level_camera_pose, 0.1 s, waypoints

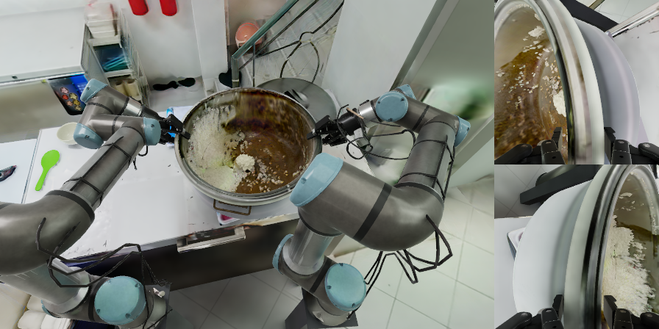R 233 795 648, -77 64 0, -64 -77 1, 50. L -215 795 648, 72 69 0, -69 72 1, 49. Camera 1081, 1 82 57, 100 -1 0
R558699412423564500436423501050 L446699412572569500431572501049

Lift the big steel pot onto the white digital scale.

R560698412423564500436423501070 L445698412572569501431572500070
